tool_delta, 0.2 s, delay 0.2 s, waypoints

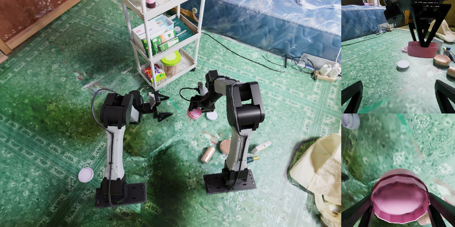R 109 888 495, -44 90 0, 89 44 11, 71. L -32 898 528, 97 12 19, 19 1 -98, 98. Camera 1070, -2 88 47, 100 2 0

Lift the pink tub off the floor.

R520487496505507499459 L520525522490502500500
